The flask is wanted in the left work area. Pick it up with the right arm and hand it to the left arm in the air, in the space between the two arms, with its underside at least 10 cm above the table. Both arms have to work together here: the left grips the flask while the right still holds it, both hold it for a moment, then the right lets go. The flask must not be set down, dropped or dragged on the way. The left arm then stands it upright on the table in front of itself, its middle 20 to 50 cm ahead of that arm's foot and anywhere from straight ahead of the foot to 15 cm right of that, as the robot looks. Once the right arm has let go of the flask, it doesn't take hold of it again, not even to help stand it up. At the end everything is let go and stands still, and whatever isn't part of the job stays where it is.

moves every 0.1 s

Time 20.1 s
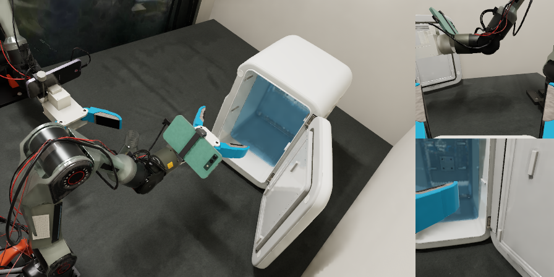C544 R561662421569507572572499431157 L478674395576496435436509424157

R490500501498499502492 L501500509500498501500
R481501501495497505492 L502501518501497503500
R462503501490495509478 L504501537500493508500
R446503502487492512481 L506500553499489511500
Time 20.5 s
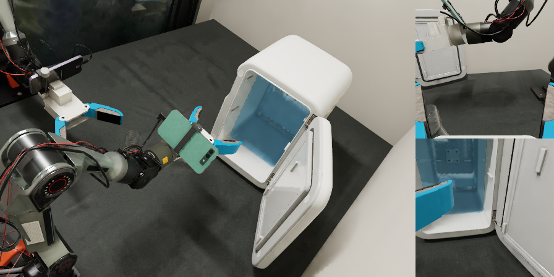C544 R553662422566517573575499433135 L479675402579501439439507421157

R434508502483490515472 L507500564499486512500
R431512501481488516479 L507501570500484512500
R430514501480487515472 L508503574502483512500
R431515500480486514480 L508504575503482512500
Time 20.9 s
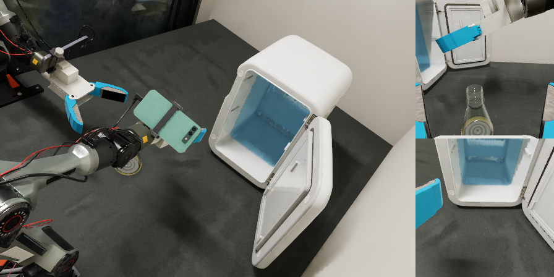C544 R529666423549543576584500445096 L481675425588512454453502412157

R432517499479486512485 L508505574503482512500
R433518499478485511492 L507505573503482512500
R441518499481486510500 L506502566502483511500
R449517498483488508500 L506497557501485508500
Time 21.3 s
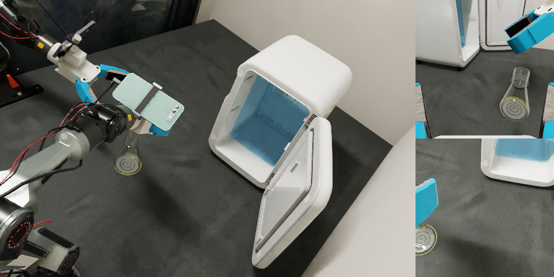C544 R507671422530565570592500460085 L482678449593527474472501404157

R462514499487491506500 L505494542501489505500
R473512499489493504500 L504493531500492504500
R486507499494496502500 L502492517500495502500
R494503499497499501500 L501492508
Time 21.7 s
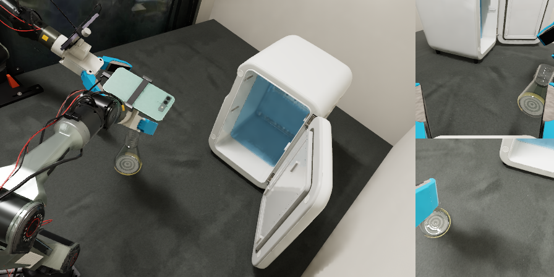C544 R499675422522573565595500468085 L483679459593532482481500402157

L501491503
L501491501
L501490501
R502499499 L501490501
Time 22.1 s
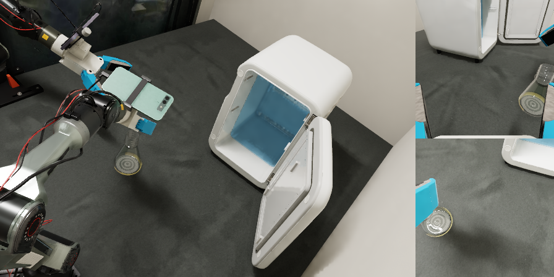C544 R498675422522573564595500468085 L483678459593532483481501402157

R502499499 L501492500
L501495500
L500498500
hold
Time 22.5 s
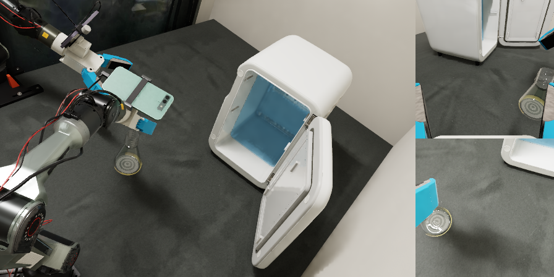C544 R498675422522574564595500468085 L483676459593531483482500402157

hold
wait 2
R500511498
R500521497
R499533496
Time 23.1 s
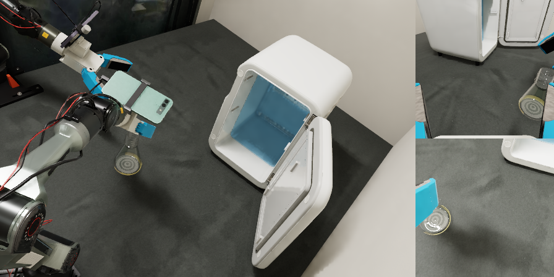C544 R498679421522574563595499468085 L483676459593531483482500402157

R499538497
R499536499
R499532501
R498523503502498500491
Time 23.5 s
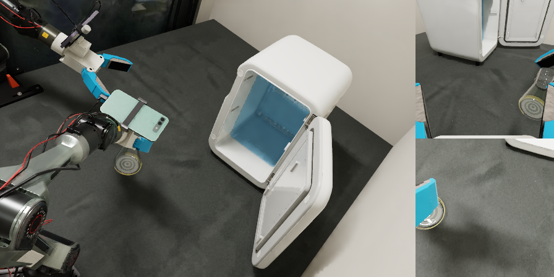C544 R498692419522575563595499467082 L483676459593531483482500402157

R498515503502498500491
R499506503502499499486
R499501502502500500490
R499499502501500500486
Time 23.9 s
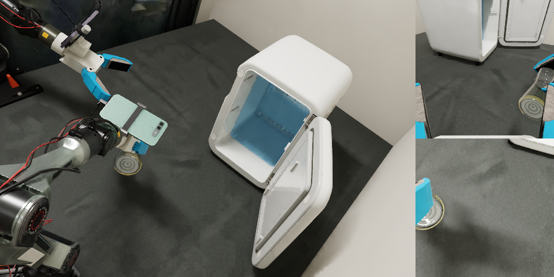C544 R498694420522574564595500468064 L483676459593531483482500402157

R498498501501499500490
R498498501501499500486
R498498501500499500490
R499498501501500500478
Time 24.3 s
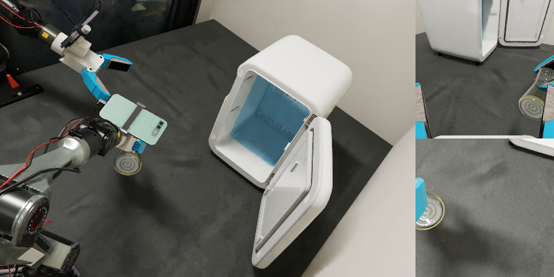C544 R498694420522574564595499469044 L483676459593531483482500402157

R499498501501500500482
R499499500501500500490
R499499501501500500490
R499499501501500500490
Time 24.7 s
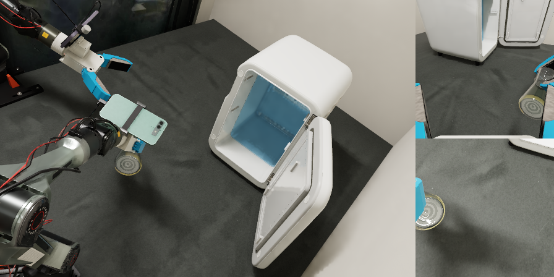C544 R498694420522574564595499469041 L483676459593531483482500402157

hold
hold
hold
hold
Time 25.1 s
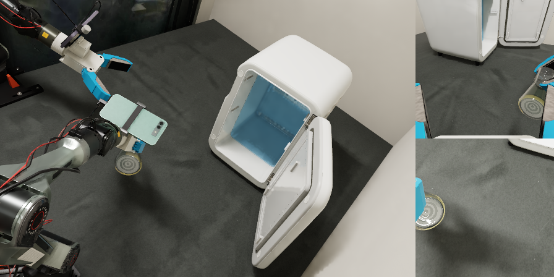C544 R498694420522574564595499468041 L483676459593531483482500402157

R500492500
R500485500
R500470502
R501454507
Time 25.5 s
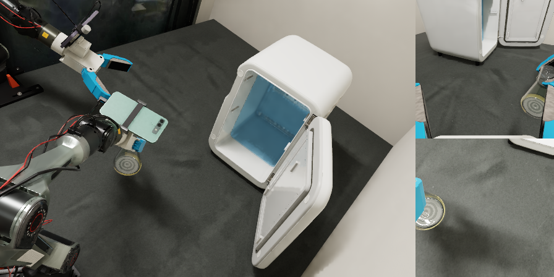C544 R498691419521575562595499468041 L483676459593531483482500402157

R502439518
R502431526
R500437539502498500490
R497448547500496500490
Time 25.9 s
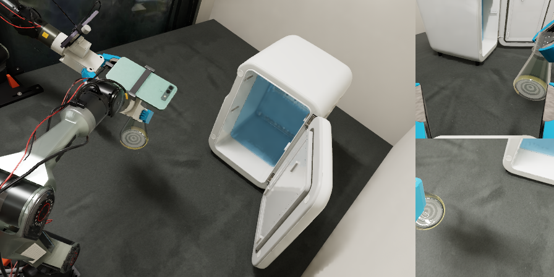C544 R498670430521573565595500469041 L483676459593531483482500402157

R490466555499494500490
R483477559499492500490
R473487558499490500490
R466492554500489500490
